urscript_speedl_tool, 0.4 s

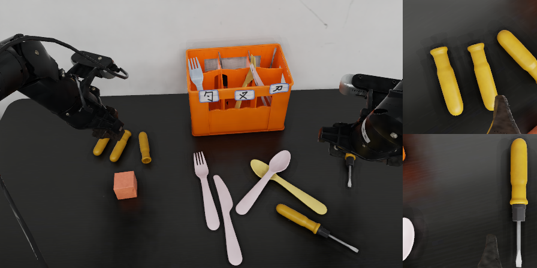R 244 474 369, 12 89 45, 97 0 -24, 55. L -186 465 424, 28 92 29, 84 -9 -53, 35. Camera 557, -3 75 66, 100 4 0

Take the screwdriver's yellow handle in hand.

speedl(in_tool([-0.006, 0.005, 0.006, -0.02, -0.02, 0.01]), a=5) # right
rq_move(111) # right
speedl(in_tool([0.043, 0.226, -0.092, -0.47, 0.43, 0.69]), a=5) # left
rq_move(136) # left
